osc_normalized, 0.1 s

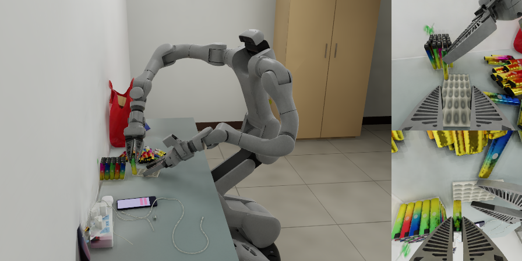R 442 -30 74, 32 63 -71, -85 52 9, 19. L 382 -11 19, 72 -45 -52, -53 -85 0, 66. Base. Camera 910 1592 826, -41 -85 -34, -90 44 0

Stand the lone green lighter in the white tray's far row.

[-0.004, -0.003, -0.014, -0.004, -0.001, -0.001, 0.78, 0.000, 0.000, 0.000, 0.000, 0.000, 0.000, -0.02, 0.000, 0.000, 0.000]
